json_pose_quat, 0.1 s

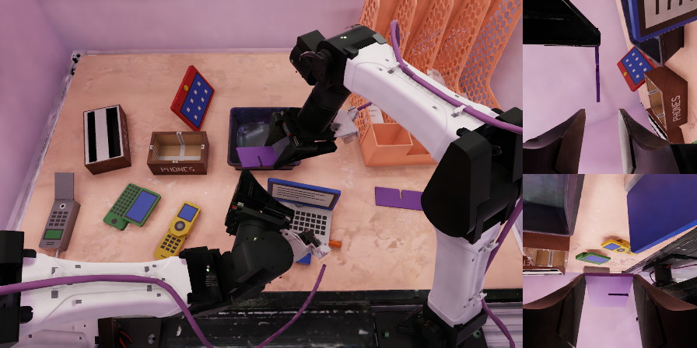R 324 -20 151, -14 33 -93, -95 -31 3, 47. L 245 38 170, 94 -20 -26, -19 30 -93, 35. Camera -24 18 701, 48 -1 -88, -1 -100 0
{"right": {"position": [0.324, -0.020, 0.151], "rotation": [0.094, -0.794, 0.579, 0.157], "gripper": 0.047}, "left": {"position": [0.245, 0.038, 0.170], "rotation": [0.440, -0.417, 0.676, -0.419], "gripper": 0.035}}

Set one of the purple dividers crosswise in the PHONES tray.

{"right": {"position": [0.321, -0.013, 0.161], "rotation": [0.103, -0.790, 0.581, 0.168], "gripper": 0.001}, "left": {"position": [0.245, 0.029, 0.178], "rotation": [0.464, -0.391, 0.677, -0.415], "gripper": 0.034}}
